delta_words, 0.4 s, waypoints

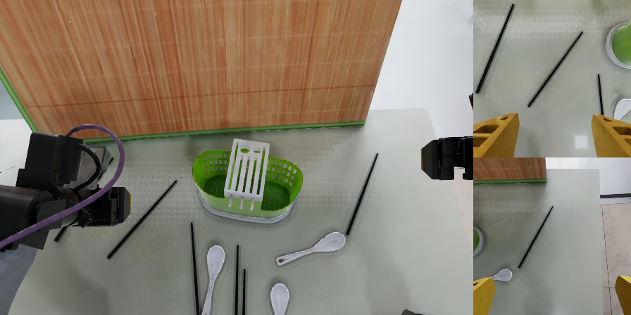R 365 534 263, -1 87 49, 100 -1 4, 93. L -244 625 215, 7 93 36, 100 -7 -2, 56. Camera 849, -1 90 44, 100 1 0

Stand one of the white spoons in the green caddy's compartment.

L right 125 down 99 near 31 tipnear 1 cw 4 tipright 4 open 1
